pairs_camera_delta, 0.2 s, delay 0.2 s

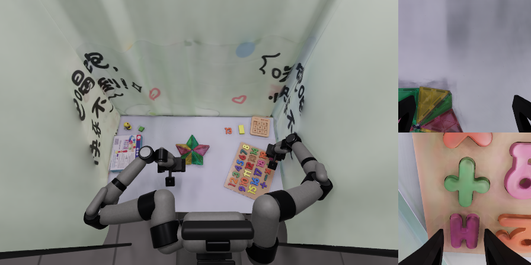R 432 147 1224, 7 48 87, -92 -31 25, 36. L -135 193 1078, 1 47 88, -100 4 0, 89. Camera 1188, -2 -45 -89

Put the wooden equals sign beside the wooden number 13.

R: position x=+0 y=+0 z=+4 rotation rx=+0.1 ry=+0.1 rz=+0.1 grip=-17 | L: grip=-1
